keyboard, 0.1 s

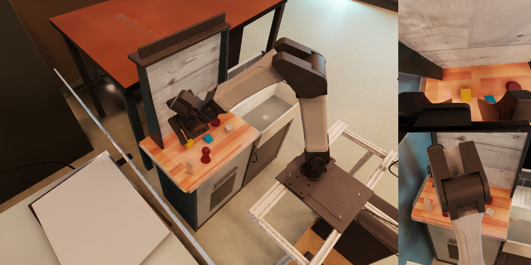R -36 683 548, -37 82 44, 78 2 63, 65. Camera 735, 0 76 65, 100 0 0

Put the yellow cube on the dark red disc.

> a4 f6 w3 j1 x1
